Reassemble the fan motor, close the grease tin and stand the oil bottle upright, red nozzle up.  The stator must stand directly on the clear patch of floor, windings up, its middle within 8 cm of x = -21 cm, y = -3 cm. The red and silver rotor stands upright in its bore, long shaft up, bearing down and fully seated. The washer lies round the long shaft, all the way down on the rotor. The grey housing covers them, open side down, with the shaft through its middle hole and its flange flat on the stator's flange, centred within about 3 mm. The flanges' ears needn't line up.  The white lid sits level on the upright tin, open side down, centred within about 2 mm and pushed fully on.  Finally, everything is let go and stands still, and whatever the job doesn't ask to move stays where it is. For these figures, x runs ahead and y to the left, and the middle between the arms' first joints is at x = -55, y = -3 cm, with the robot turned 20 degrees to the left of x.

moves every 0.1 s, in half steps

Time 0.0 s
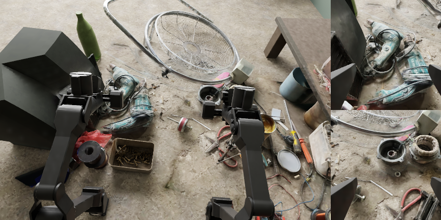C557 R562660358505565576600500493087 L448655367504561579600501495087

R502500501
R505502507498496496500
R507502514495492490500
R510502522493488484500
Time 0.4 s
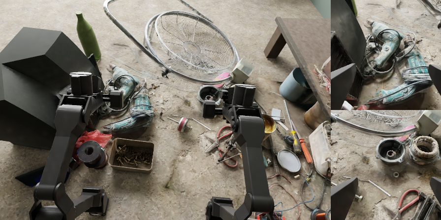C557 R563660359505566575600497495086 L448655367504561579600501495087

R515504526491486479500
R521508534490484478500
R525510539487480476500
R529514543486476473500
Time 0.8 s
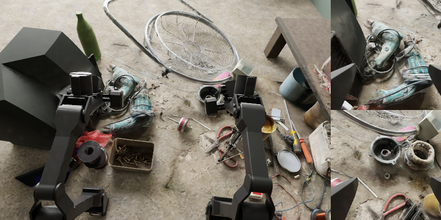C557 R567662365507571570598483507086 L448655367504561579600500495087

R532518546485472471500
R535524548483470470500
R540528549482468469500
R543532552482466469500
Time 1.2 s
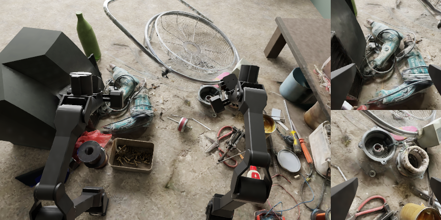C557 R575668376508578562587464533086 L448655367504561579600500495087

R546538551480464470500
R548542548479462472500
R549548544481460473500
R549552541481460476500
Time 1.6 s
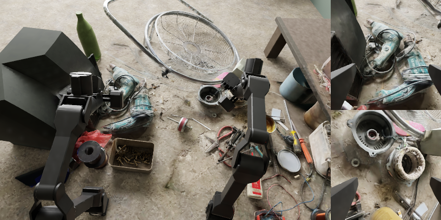C557 R584677385508584553567456560086 L448655367504561579600500495087

R549556538481460476500
R547558534481460479500
R548560530481462482500
R545558525484464484500
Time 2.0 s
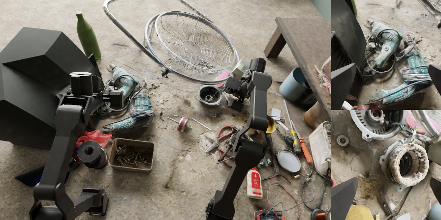C557 R594689391506590544543458580086 L448655367504561579600500495087

R541556519486466486500
R537550515486470488500
R532546511488474490500
R528540510491476492500
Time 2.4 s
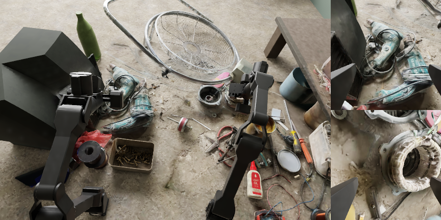C557 R601700394505593537523463590086 L448655367504561579600500495087

R522534508492480494500
R515524504495486496500
R510514501497492497500
R504506501
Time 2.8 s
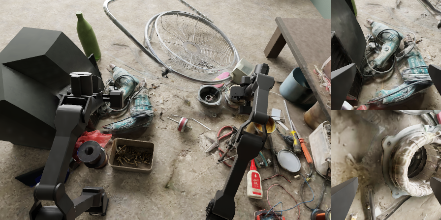C557 R604704394504594534514466593086 L448655367504561579600500495087

hold
hold
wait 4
R500508503500502500490
R499516507500506500490
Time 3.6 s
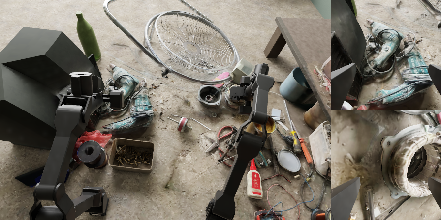C557 R604705395504594534514466593076 L448655367504561579600500495087

R499522507500508500486
R498522509499508502495
R498524509499506502489
R499522507
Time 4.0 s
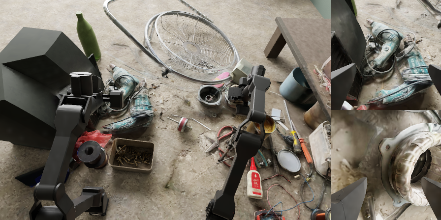C557 R603710397505594534518466592060 L448655367504561579600500495087

R499522507500504500494
R499524507
R502524507
R502526507
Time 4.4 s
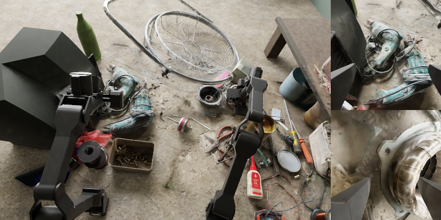C557 R603714398506594533520466592056 L448655367504561579600500495087

R502522507
R502524507
R499514504500500500460
R499506502500500500460
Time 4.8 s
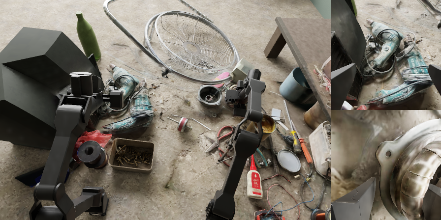C557 R604718399506594533520466592037 L448655367504561579600500495087

R500502500500500500460
R503498500500500500470
R501498498500500500470
R500500500500500500470
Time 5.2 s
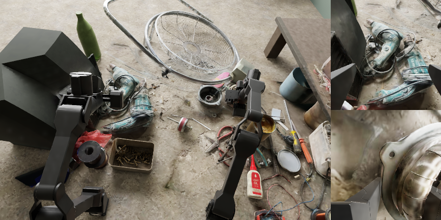C557 R603718399506594533520466592031 L448655367504561579600500495087

hold
hold
R496460489
R492420478
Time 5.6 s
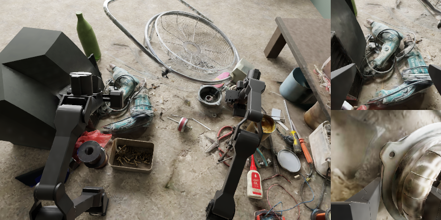C557 R603717397505595530520470593031 L448655367504561579600500495087

R487396463
R482386456507500498490
R480396446507500498490
R478410437
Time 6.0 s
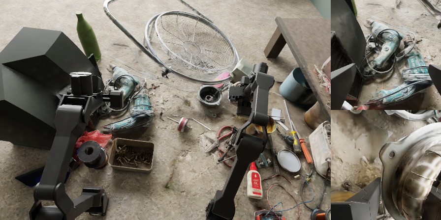C557 R599698387505595531520469593031 L448655367504561579600500495087

R484442463
R495470490
R499488504
R502488504
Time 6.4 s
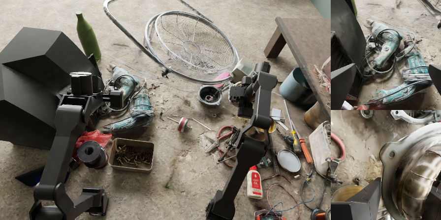C557 R598694384505595531520469593031 L448655367504561579600500495087

R502486504
R502488504
R499494502
hold
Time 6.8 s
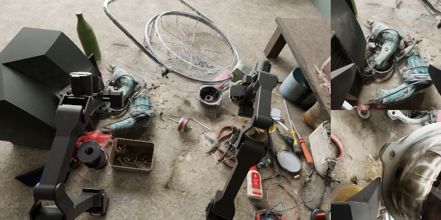C557 R598692384505595532520467592030 L448655367504561579600500495087

hold
R496498499
R485494496500496500490
R463494487499492502490
R446492480500488500490
R429492472500486500490
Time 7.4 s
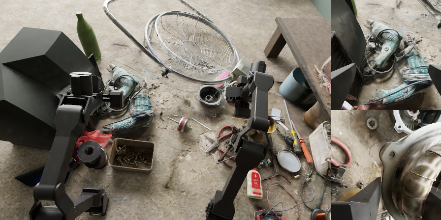C557 R590690381504594533515467593030 L448655367504561579600500495087

R419494463500482500490
R412494452500480500490
R407498440499478502490
R406504431500478500490
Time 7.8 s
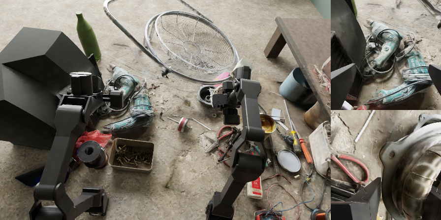C557 R573689371499594533502467594030 L448655367504561579600500495087

R407514421498476499490
R410522414498476499490
R418530408497476500490
R427534404499476502490
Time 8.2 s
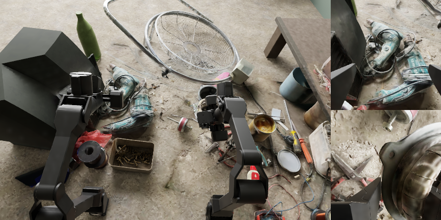C557 R557691356494594533488467594030 L448655367504561579600500495087

R437540405499476502490
R445544407500476500490
R456546413498480499490
R464546422498482499490
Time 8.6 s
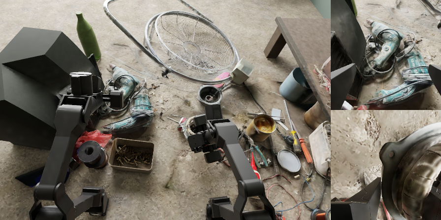C557 R545700336489594532472466590030 L448655367504561579600500495087

R471544431498484499490
R481538445500486500490
R487528460500490500490
R494518476
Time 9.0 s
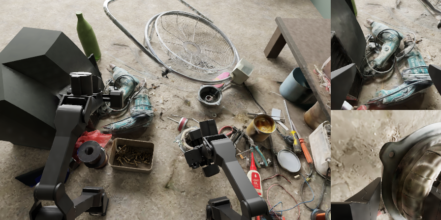C557 R541706326486594531465466587030 L448655367504561579600500495087

R498508490
R500504497
hold
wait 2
R500512500
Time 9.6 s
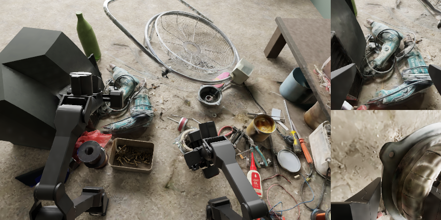C557 R541706325486594531464466587030 L448655367504561579600500495087

R500522500
R501528498
R500528497
R500526500
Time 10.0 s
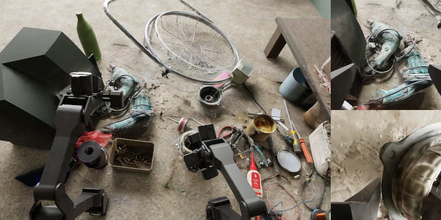C557 R541711325486594531464466587030 L448655367504561579600500495087

R500526500
R500526497
R500526497
R500524500
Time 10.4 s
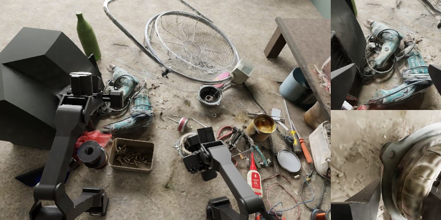C557 R541716325486594531464466587030 L448655367504561579600500495087

R500522500
R500514500497500500524
R500506500497500500524
R500502500500500500523
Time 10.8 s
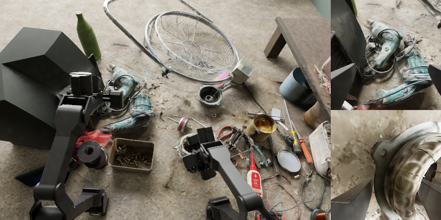C557 R541717326485593533465464586053 L448655367504561579600500495087

R501506493
R502508491
R502510491
R501508493
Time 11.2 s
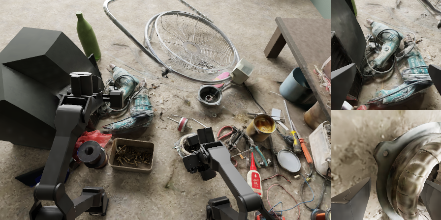C557 R541717326485593532465464587054 L448655367504561579600500495087

R501504496
hold
hold
R506454487
R512412471
